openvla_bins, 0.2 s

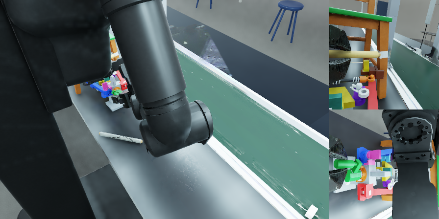R -191 -54 1003, -52 -7 85, 80 -40 46, 17. L -289 -225 1110, -17 -39 91, 22 88 42, 14. Camera 717, 0 -75 -66

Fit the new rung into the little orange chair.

128 128 128 128 128 128 0 128 128 128 128 128 128 0
